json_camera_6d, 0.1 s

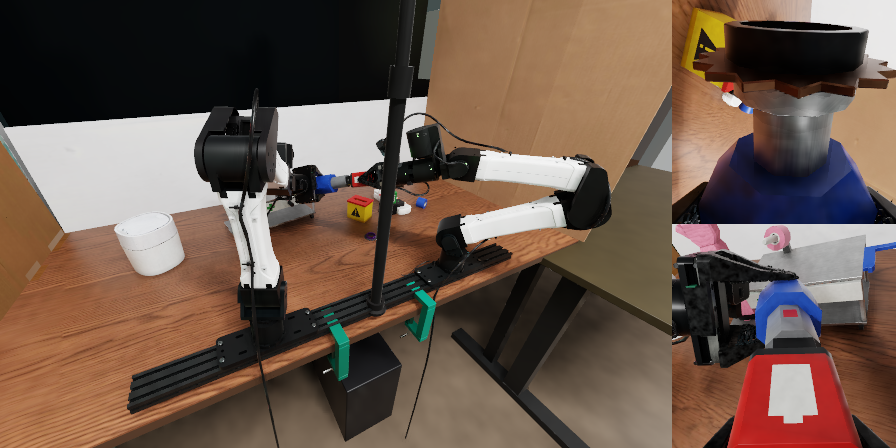R 81 -123 744, -81 4 59, 58 -13 80, 40. L -47 -120 835, 56 -10 83, -10 -99 -5, 54. Camera 528, 0 -86 -51
{"right": {"position": [0.081, -0.123, 0.744], "rotation": [-0.108, -0.991, -0.078, 0.583, -0.127, 0.802], "gripper": 0.040}, "left": {"position": [-0.047, -0.120, 0.835], "rotation": [-0.826, 0.054, 0.561, -0.098, -0.994, -0.049], "gripper": 0.054}}

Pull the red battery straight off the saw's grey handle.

{"right": {"position": [0.102, -0.137, 0.725], "rotation": [-0.073, -0.993, -0.095, 0.600, -0.120, 0.791], "gripper": 0.027}, "left": {"position": [-0.055, -0.124, 0.839], "rotation": [-0.849, 0.064, 0.525, -0.112, -0.992, -0.059], "gripper": 0.041}}
